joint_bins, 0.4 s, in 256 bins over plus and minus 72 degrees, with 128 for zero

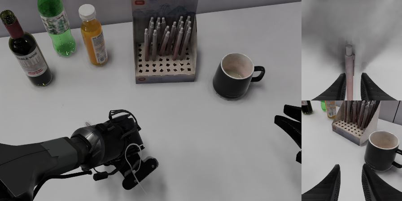R joints -41 70 -13 -96 -65 40, 244 -259 169, 74 57 -36, 61 -79 -1, 25. L joints -51 111 -60 32 45 74, 276 102 29, 28 20 -94, -55 84 1, 17. Camera 13 38 697, 49 -7 -87, -13 -99 0

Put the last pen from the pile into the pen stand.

128 128 128 128 128 128 64 128 131 128 130 125 125 44
